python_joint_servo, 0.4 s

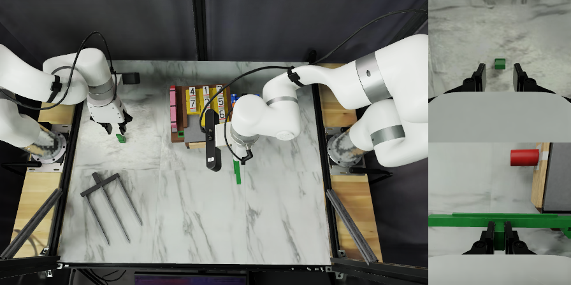R joints 6 -8 -39 4 46 -3, -47 -142 132, -4 0 -100, 100 8 -4, 12. L joints 23 -23 -18 -20 51 -52, 45 276 86, -26 0 -97, 2 100 0, 39. Camera -317 -66 991, 33 1 -94, 1 -100 0
right.servo_j([0.106, -0.136, -0.679, 0.077, 0.808, -0.049])
right.gripper.move(0.012)
left.servo_j([0.396, -0.409, -0.319, -0.341, 0.897, -0.914])
left.gripper.move(0.039)

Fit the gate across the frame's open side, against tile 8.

right.servo_j([0.101, -0.121, -0.666, 0.079, 0.780, -0.060])
right.gripper.move(0.000)
